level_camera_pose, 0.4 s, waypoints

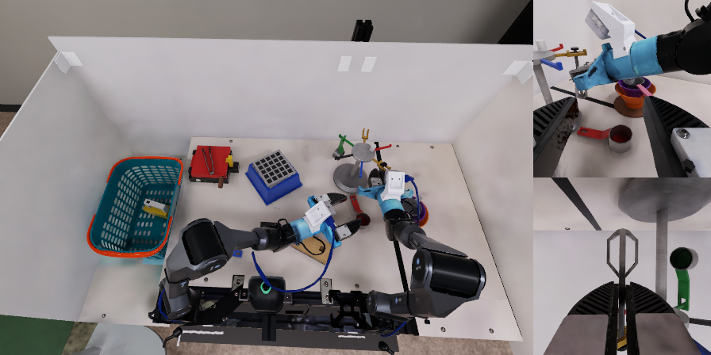R 371 799 483, 6 33 94, -100 1 6, 6. L 245 768 334, 92 9 38, 38 -1 -92, 68. Camera 1077, -1 86 50, 100 1 0
R593700371506533594400501506006 L561692333592509538538499408068

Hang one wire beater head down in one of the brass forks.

R593701370506534594400500507000 L561692333592509538538499408069
